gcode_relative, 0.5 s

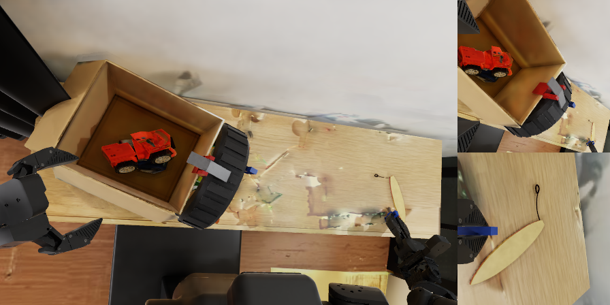R 196 -690 34, 65 -15 -74, -22 -98 1, 12. L 249 302 394, 28 -57 -77, -90 -44 0, 108. Camera 277 230 1019, 9 -27 -96, 8 -96 28

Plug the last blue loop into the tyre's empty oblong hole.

T1 G91 G1 X-0.6 Y-0.1 Z44.4 A0.0 B-0.1 C-0.2 S0.0
T2 G91 G1 X0.0 Y0.0 Z0.0 A0.0 B0.0 C0.0 S107.6
